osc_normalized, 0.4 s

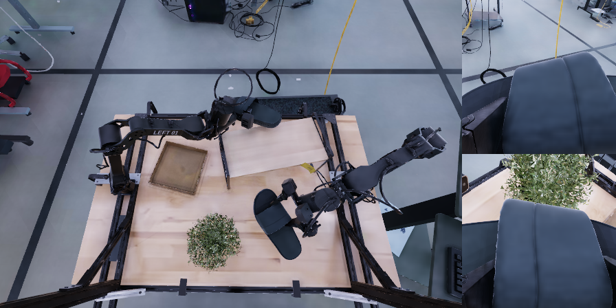R -134 -138 214, -20 79 -58, 81 47 36, 66. L 275 -28 217, 75 -57 -35, -54 -82 19, 67. Camera -251 4 931, 41 1 -91, 1 -100 -1

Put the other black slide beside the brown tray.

[0.000, 0.000, 0.000, 0.000, 0.000, 0.000, 0.29, 0.064, 0.560, -0.146, -0.067, 0.058, 0.256, 0.27]
